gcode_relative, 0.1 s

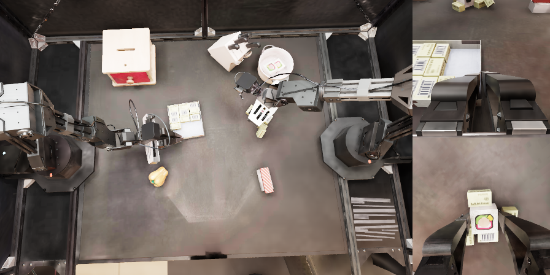R 134 -169 30, 11 13 -99, 77 -63 0, 35. L 53 95 27, 10 -90 -43, -99 -11 1, 1. Camera -146 15 917, 22 -1 -98, -4 -100 0

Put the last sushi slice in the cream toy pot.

T1 G91 G1 X4.8 Y-2.3 Z11.6 A0.0 B-0.3 C3.5 S24.2
T2 G91 G1 X0.0 Y0.0 Z0.0 A0.0 B0.0 C0.0 S0.0
